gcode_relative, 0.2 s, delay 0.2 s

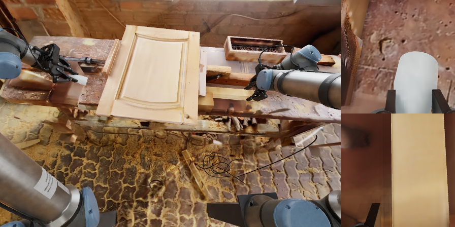R 544 -464 31, 5 38 -93, 99 -13 0, 62. L 635 389 95, 13 -47 -87, -99 -4 -13, 31. Camera 76 0 761, 46 -7 -89, -7 -100 4

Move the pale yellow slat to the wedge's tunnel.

T1 G91 G1 X1.6 Y11.3 Z-0.8 A0.0 B0.0 C0.0 S61.7
T2 G91 G1 X-0.1 Y4.0 Z0.2 A5.2 B-0.7 C-0.3 S0.4
